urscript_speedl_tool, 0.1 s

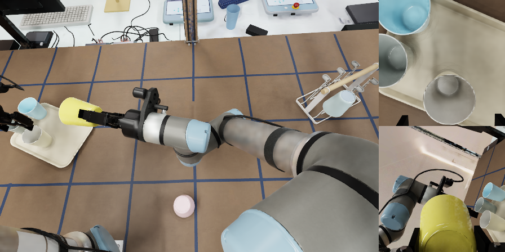R -292 476 257, -97 4 25, 14 91 39, 62. L -648 655 301, 0 100 0, 100 0 2, 87. Camera 795, -5 91 42, 100 5 0

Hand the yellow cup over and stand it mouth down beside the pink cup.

speedl(in_tool([-0.051, 0.064, 0.055, -0.49, -0.13, 0.06]), a=5) # right
rq_move(192) # right
speedl(in_tool([0.000, 0.000, 0.000, 0.00, 0.00, 0.00]), a=5) # left
rq_move(0) # left
